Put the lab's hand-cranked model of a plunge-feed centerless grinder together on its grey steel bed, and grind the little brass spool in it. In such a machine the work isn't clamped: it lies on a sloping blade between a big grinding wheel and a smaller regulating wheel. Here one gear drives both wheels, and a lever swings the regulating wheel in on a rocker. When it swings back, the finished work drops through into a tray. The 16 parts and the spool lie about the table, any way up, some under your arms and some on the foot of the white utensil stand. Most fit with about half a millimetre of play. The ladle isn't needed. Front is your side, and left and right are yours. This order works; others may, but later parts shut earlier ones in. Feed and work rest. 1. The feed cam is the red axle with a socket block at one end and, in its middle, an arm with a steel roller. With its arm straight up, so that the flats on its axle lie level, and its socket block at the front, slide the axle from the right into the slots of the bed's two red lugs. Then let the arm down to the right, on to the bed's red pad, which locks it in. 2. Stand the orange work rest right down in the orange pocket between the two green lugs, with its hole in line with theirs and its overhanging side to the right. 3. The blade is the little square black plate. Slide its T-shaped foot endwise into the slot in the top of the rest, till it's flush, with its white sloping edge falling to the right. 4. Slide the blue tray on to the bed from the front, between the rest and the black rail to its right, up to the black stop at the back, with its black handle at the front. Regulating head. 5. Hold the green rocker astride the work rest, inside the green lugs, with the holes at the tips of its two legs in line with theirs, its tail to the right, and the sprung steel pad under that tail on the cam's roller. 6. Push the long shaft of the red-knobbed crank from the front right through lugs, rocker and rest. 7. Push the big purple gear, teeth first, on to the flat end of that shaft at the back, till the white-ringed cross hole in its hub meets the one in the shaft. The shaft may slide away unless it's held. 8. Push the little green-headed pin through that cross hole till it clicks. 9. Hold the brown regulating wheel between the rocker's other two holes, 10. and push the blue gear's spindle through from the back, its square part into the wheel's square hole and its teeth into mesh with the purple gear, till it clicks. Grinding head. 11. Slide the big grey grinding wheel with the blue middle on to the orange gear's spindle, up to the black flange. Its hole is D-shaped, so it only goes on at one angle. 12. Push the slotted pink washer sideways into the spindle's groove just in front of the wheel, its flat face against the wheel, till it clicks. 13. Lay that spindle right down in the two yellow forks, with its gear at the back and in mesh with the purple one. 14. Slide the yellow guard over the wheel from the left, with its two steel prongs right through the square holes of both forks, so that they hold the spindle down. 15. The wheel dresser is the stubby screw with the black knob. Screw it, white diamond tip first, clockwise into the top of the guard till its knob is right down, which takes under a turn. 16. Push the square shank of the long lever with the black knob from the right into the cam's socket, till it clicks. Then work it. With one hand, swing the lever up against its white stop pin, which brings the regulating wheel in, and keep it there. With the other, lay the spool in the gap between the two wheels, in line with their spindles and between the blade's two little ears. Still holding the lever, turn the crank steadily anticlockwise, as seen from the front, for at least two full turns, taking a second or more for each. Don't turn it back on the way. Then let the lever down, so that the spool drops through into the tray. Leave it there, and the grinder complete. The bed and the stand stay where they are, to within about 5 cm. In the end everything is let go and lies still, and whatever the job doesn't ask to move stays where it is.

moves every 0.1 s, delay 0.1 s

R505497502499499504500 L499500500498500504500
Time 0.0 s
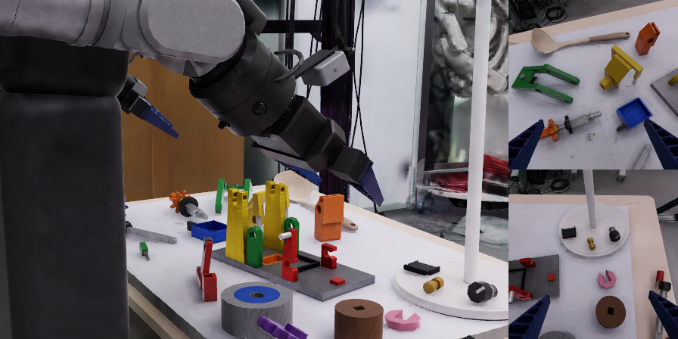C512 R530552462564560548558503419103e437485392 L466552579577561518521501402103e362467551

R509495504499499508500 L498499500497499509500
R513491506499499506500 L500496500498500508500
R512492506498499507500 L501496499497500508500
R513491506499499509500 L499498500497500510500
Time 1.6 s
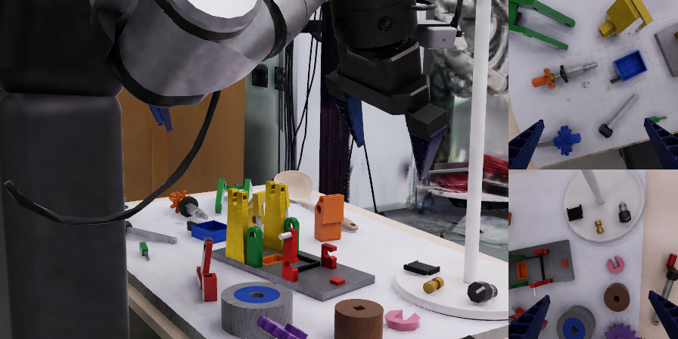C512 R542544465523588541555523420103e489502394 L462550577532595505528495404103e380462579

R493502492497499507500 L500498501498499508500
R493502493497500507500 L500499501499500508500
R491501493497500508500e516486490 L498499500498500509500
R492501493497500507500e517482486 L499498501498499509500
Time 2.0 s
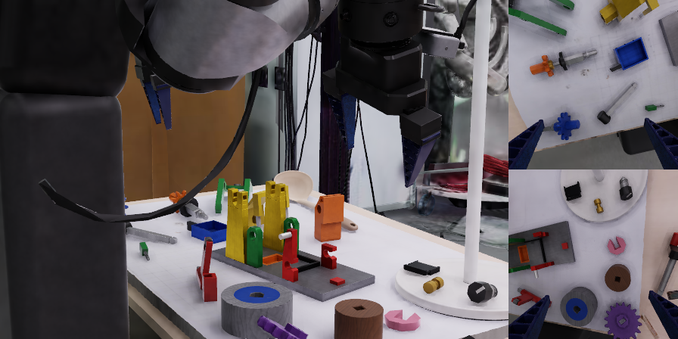C512 R537544462510592537552527419103e496497390 L461549577518598500529495405103e388463585

R492502493497499506500 L500498502498499508500
R493501496499499505500 L500499501499499505500
R494501496499500505500e511486491 L500499501499499504500
R495501495498500505500e514483489 L499500499499500504500
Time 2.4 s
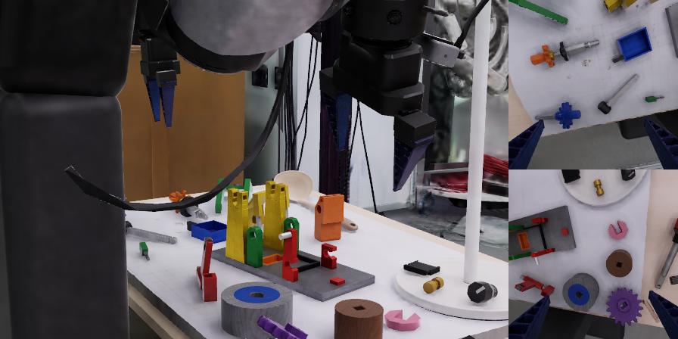C512 R534545460503594535550529419103e500493387 L460549577509600498531496405103e394464588

R495502495497499504500 L501500500499500503500
R495501497498500504500 L500500499499499503500
R495501497498500504500 L500499500500499503500
R496501497499500503500e510485493 L500500499499500503500
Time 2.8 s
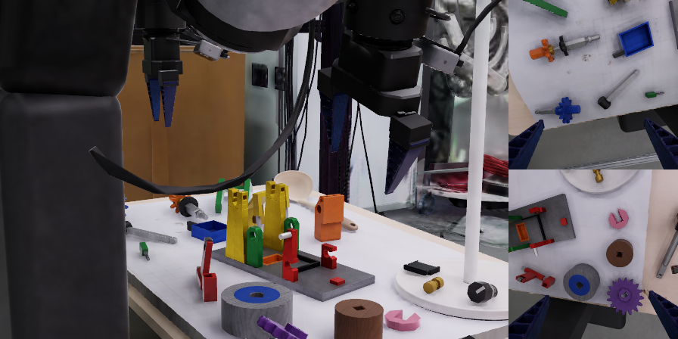C512 R532545458497595532549529418103e504489385 L460549577505600498532496405103e397465589

R496501497499500503500e511483491 L500500499
R496501495498500503500 L499500500499500502500
R497500498
R497501498499500502500
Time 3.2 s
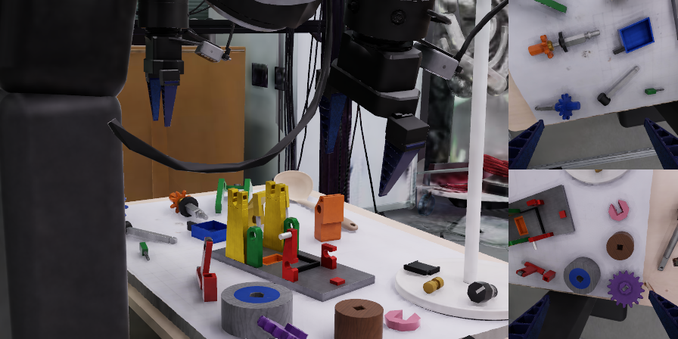C512 R530545457494595531548530418103e506485383 L460548577502600497532496405103e398466589

R496501497499500503500e508490497
R497501497498500504500e510488497
R497501497498499503500
R497500498499500503500
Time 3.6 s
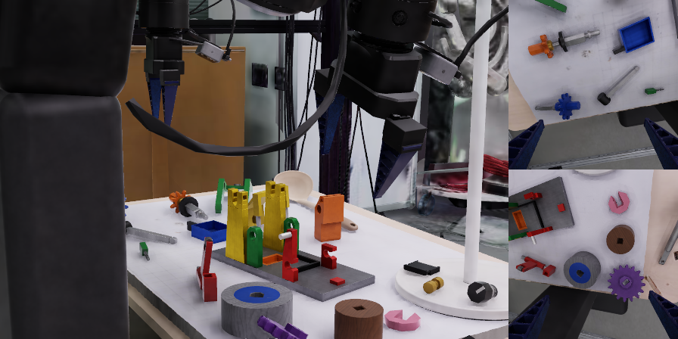C512 R529546456489595529547530417103e509482382 L460549577502600496532496405103e399466589

R496500497499500503500
R497501497498500502500
R498501498e506491498
Re505491497
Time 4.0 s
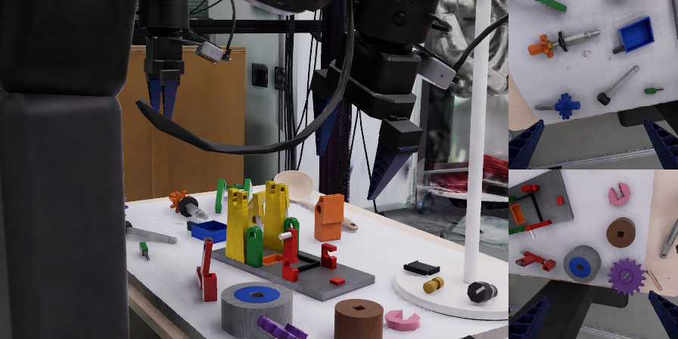C512 R527546455486595527546531416103e510481383 L460549577502600496532496405103e399466589

hold
hold
hold
R491505511498502501460
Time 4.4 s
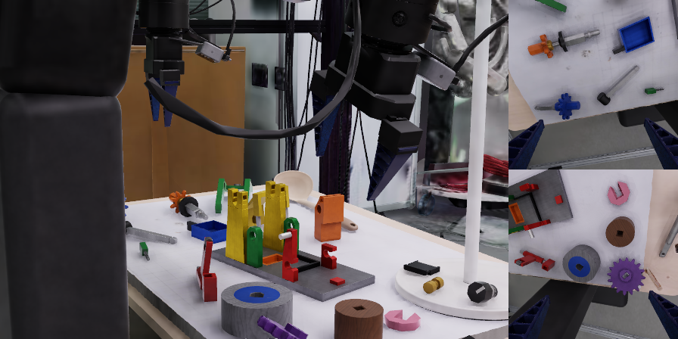C512 R527546455486595527546530416103e511480383 L460549577502600496532496405103e399466589

R482510522496503502460
R483507521497501502460
R484507520497502501473
R481510523495503500485e514510522
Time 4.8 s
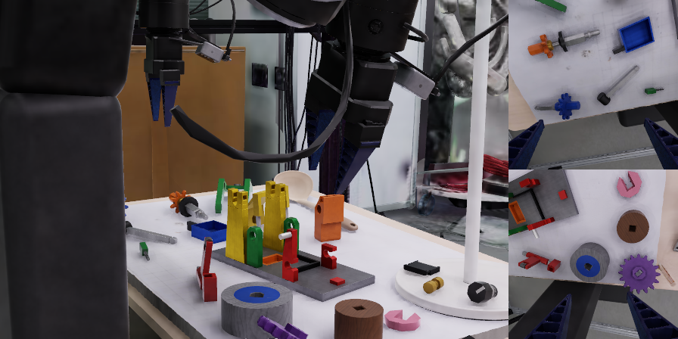C512 R522549462485596523541527413054e514485388 L460549577502600496532496405103e399466589

R476512528495502501495e516511527
R486507517
R486507517497502501500
R483510522495504501500
